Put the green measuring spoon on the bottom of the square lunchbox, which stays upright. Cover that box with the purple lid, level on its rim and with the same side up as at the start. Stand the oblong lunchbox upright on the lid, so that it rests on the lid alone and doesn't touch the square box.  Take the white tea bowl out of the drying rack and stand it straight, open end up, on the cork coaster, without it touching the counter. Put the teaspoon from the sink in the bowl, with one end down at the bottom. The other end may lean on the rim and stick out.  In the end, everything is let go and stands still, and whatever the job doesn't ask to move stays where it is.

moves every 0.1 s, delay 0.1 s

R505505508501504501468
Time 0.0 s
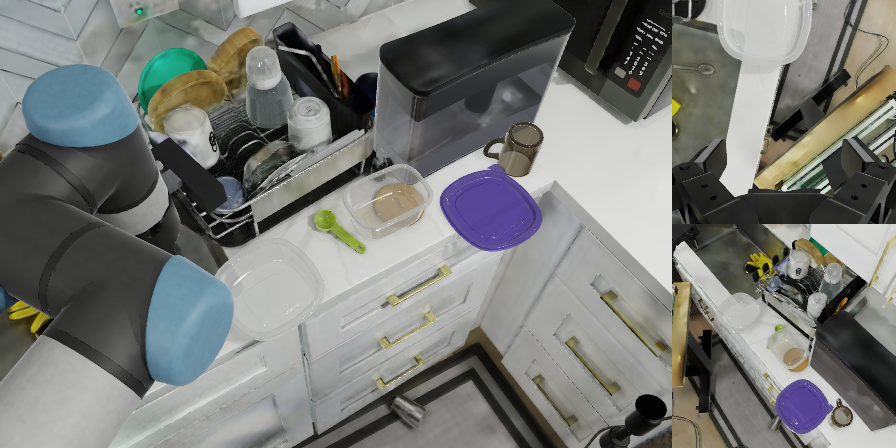C556 R453649328501600501570500429085

R510511515501508501468
R521523531503517502471
R527533542504523503486
R535542553505529505500
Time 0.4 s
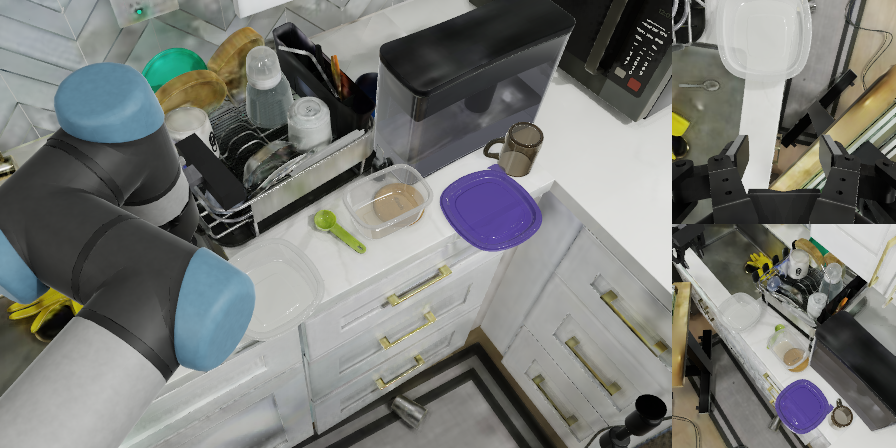C556 R458653336500600504560503420053

R537544556505531505500
R538546558505532505500
R538546558505532505500
R538545558505531505500
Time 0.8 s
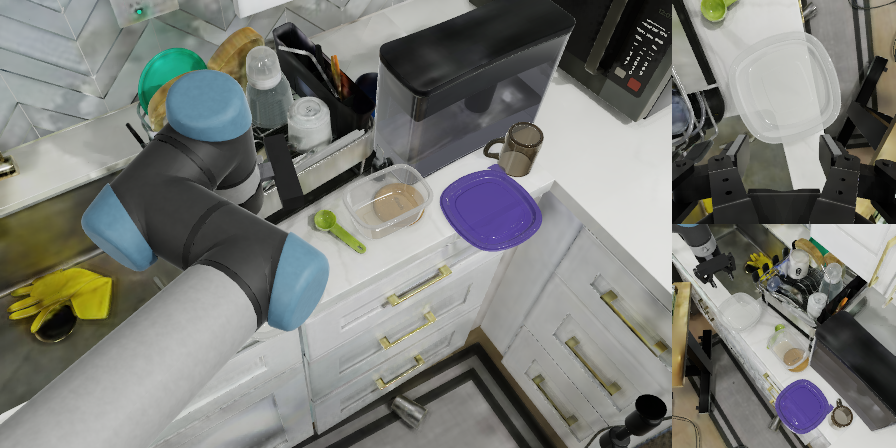C556 R473671360497599513519513403053

R539544557505531505500
R537543556505531505500
R537542555505530505500
R531536547504526504500
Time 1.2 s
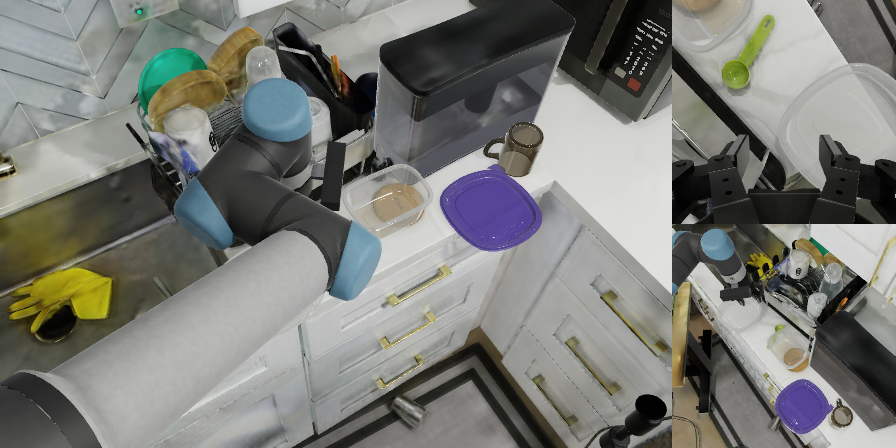C556 R487686381498598521480520404053

R526531539503521504500
R517521526502515503500
R512515518501510502500
R505507507500505501500
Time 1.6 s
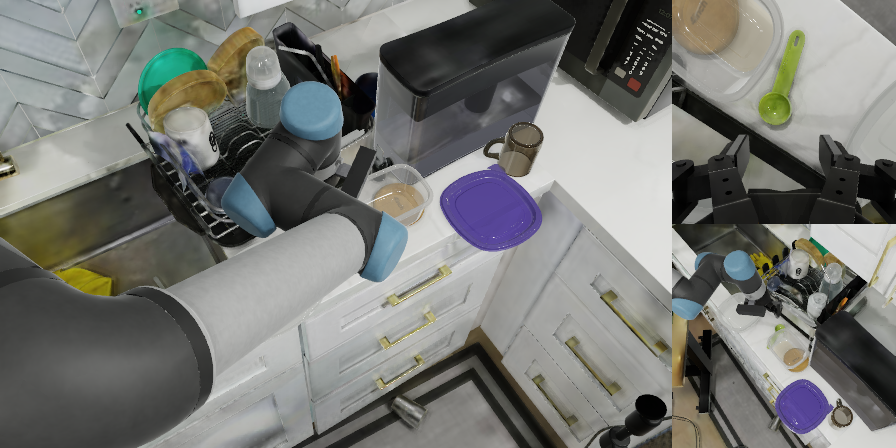C556 R494694393500597525459523412053

R502504502
R500502499
R500502499
R500502499
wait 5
R499512502500499500500
R499522505
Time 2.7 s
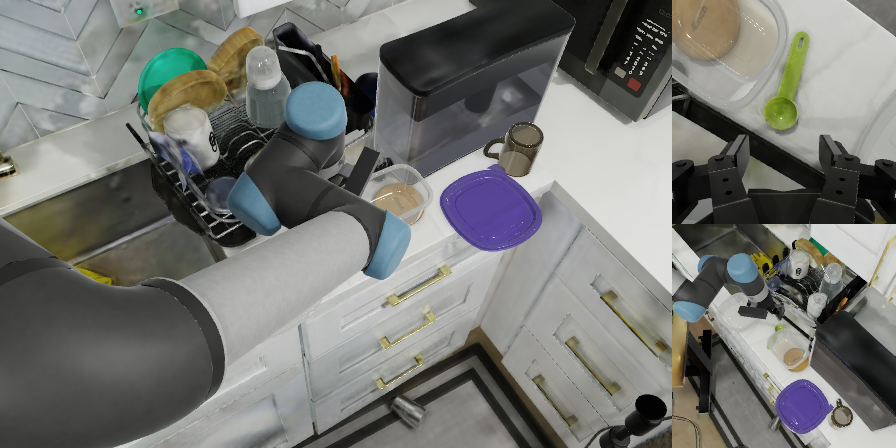C556 R495696393500597525458522412053

R499536510500498499500
R499541512
R498537511500498499500
R498527508
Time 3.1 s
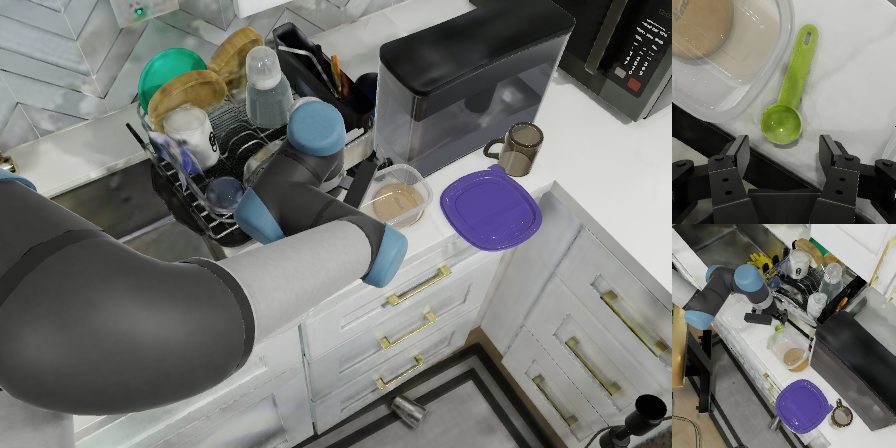C556 R495709397500597525459523412053

R498520506
R499518505
R499515505
R499513506
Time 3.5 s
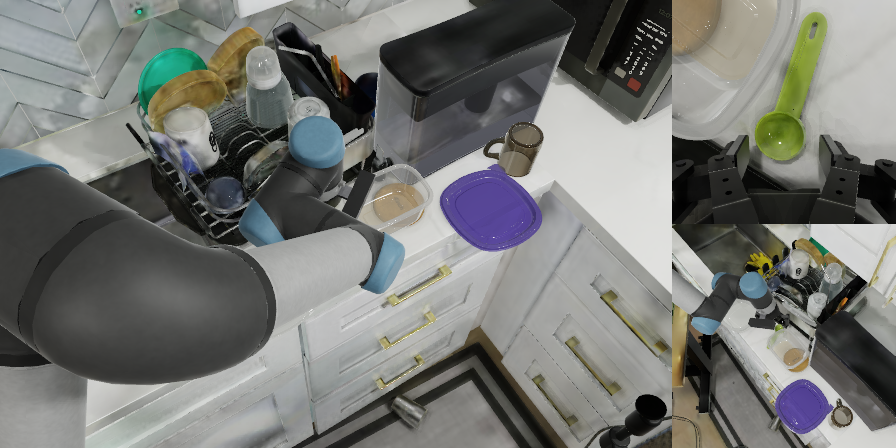C556 R495715399500597525460522411053

R499508505
R499503503
R500499502
R500499501
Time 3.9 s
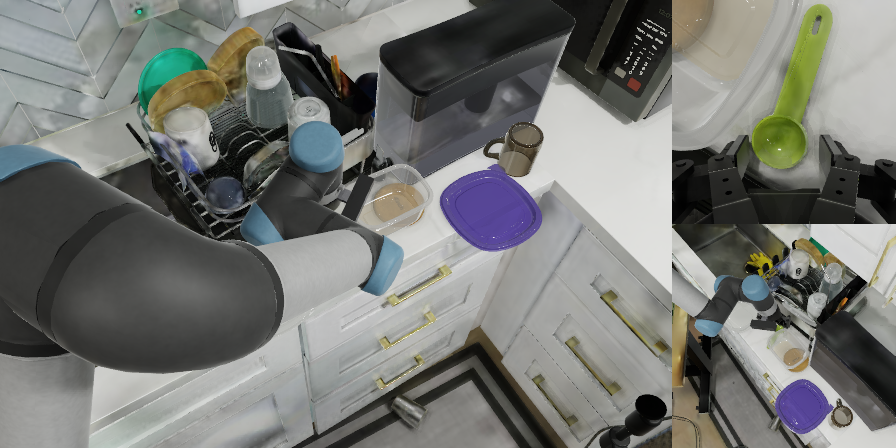C556 R495718400500597525460522411053

R500499501
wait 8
R501499501500499500460
R501499501500499500460
R501499500500500500460
R501500499500500500461
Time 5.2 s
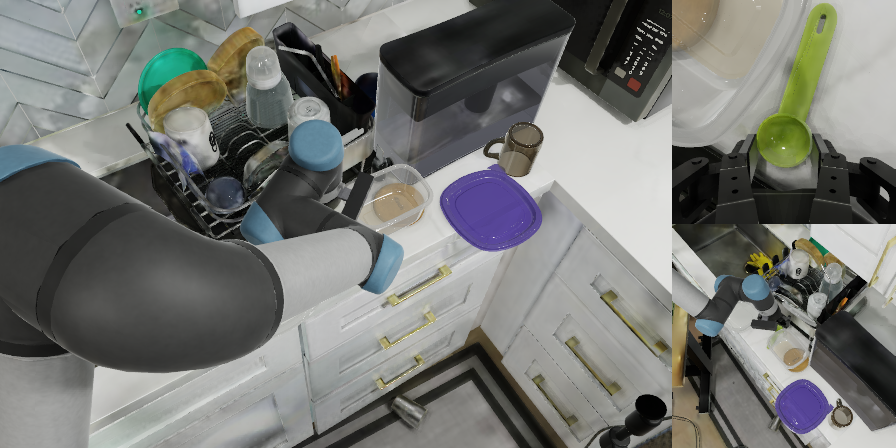C556 R495718400500597525461523411039

R501500499500500500461
R500500500500500500461
hold
hold
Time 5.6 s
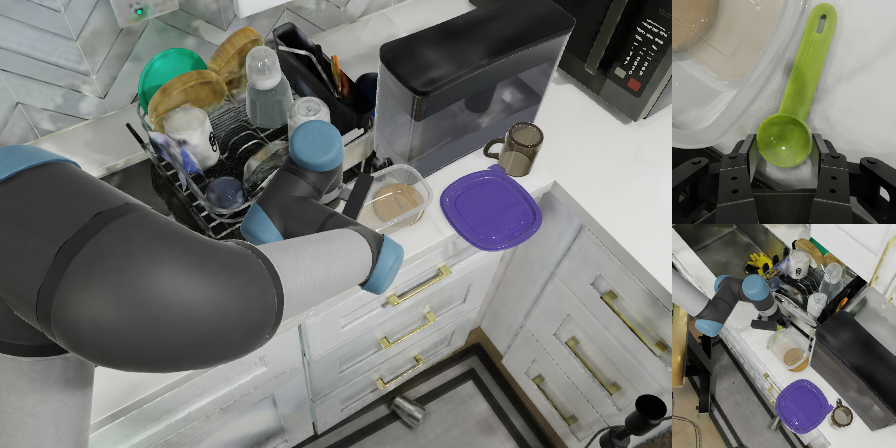C556 R495718400500597525460523411039

hold
hold
R498490496
R496479493
R499466480500499500490
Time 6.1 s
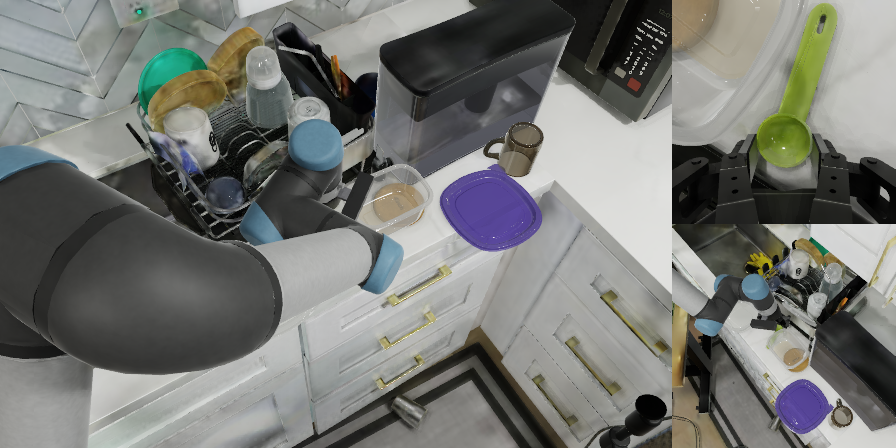C556 R494716399500597525460523411039

R504461470500498500490
R503460450500493500490
R500463439500489500490
R483476433500482500490
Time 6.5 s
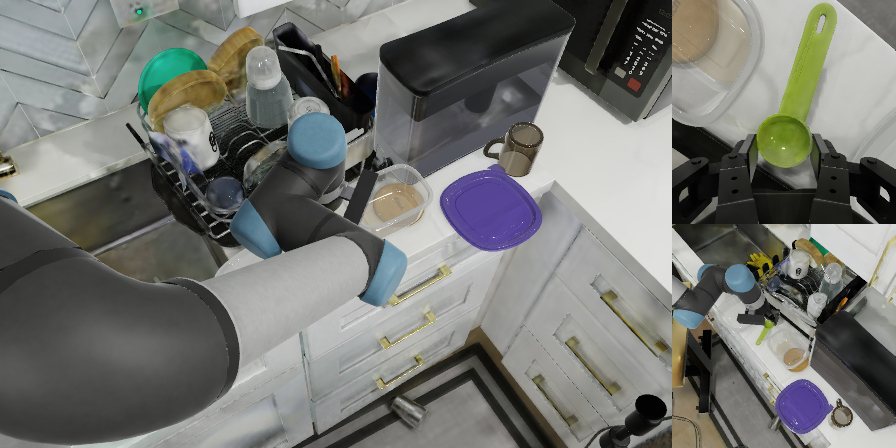C556 R495703386499597525465523409039

R469486436500478500490
R451496448500474500490
R445498459500474500490
R447500478500478500490
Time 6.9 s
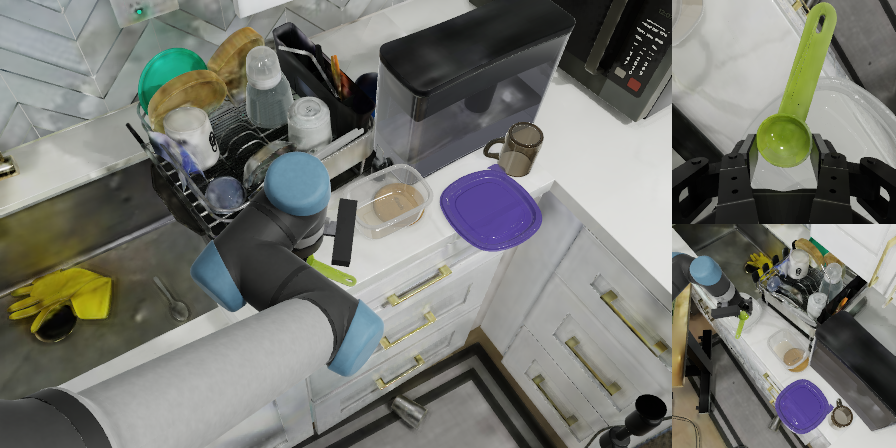C556 R480698363491597523496522403039

R452500488500483500490
R466500498500489500490
R475500500500492500490
R488500501500496501490
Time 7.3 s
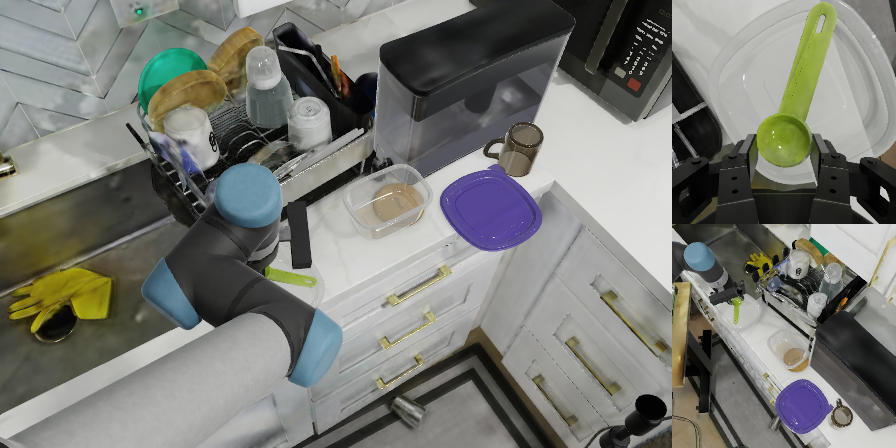C556 R467698361488597521512523403039

R494500500
hold
hold
hold
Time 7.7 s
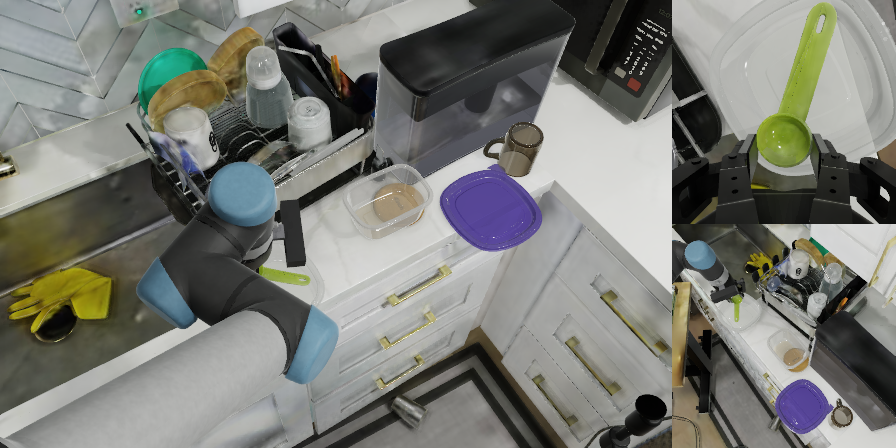C556 R465698361487597521514523404039

R499509500
R499519500501501500490
R499532501503502500490
R500538501503502501490
R500535500
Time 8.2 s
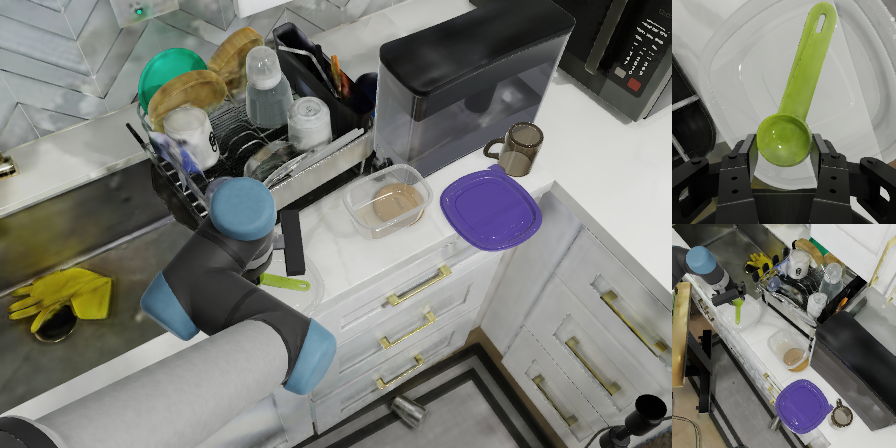C556 R465705361487596523513525404039

R500528499
R500520499
R500518499
R500511499
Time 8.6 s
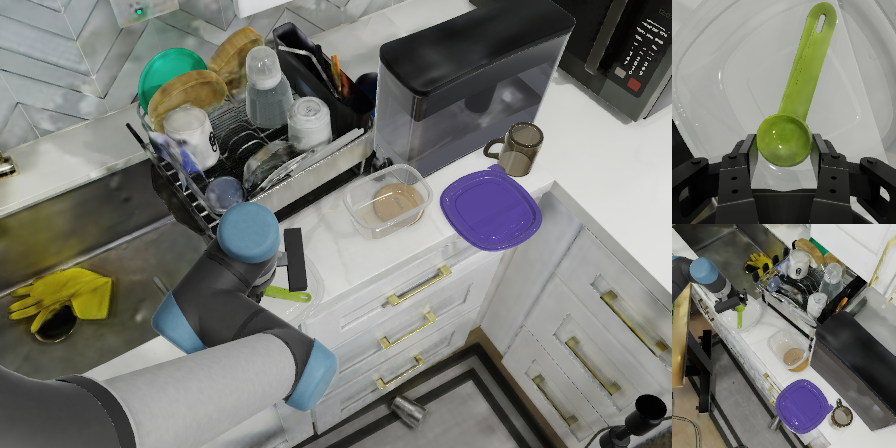C556 R465714361487596524512526404039

R499506499
R500502499500500500514
R500502499500500500510
R500502499500500500510
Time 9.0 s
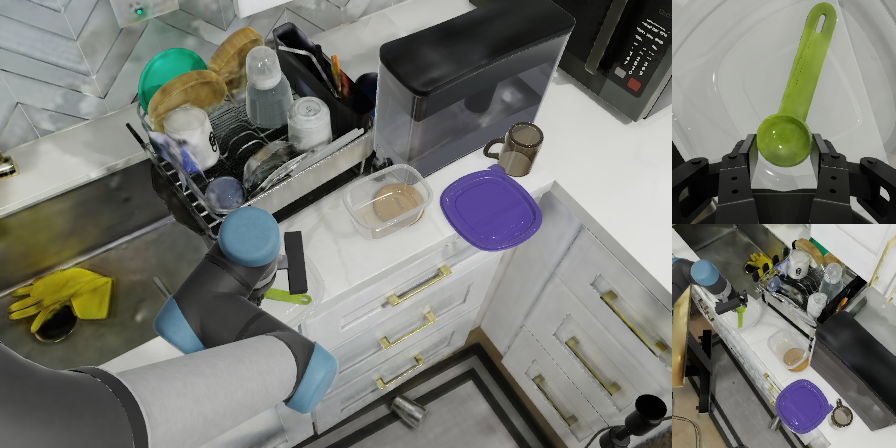C556 R465716361487596524512526404042

R499502499
hold
hold
hold
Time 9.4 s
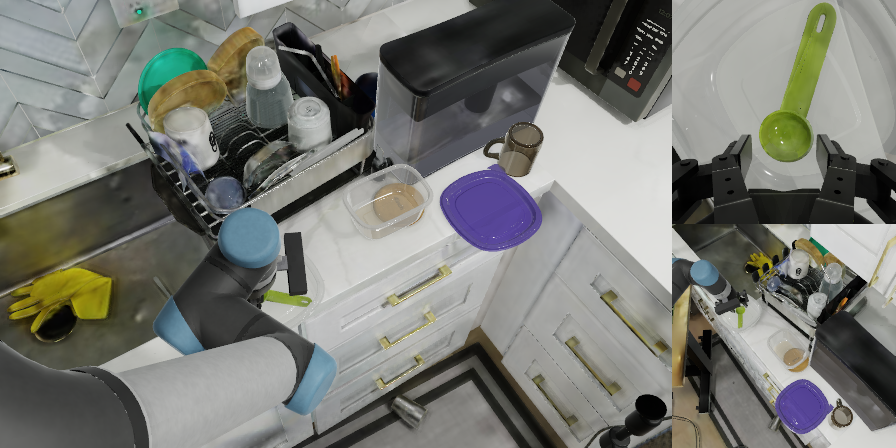C556 R465716361487596524512526404049

hold
R502490498
R503479495
R516467498499504500477
R527463503499508500477
R549468516497517500479
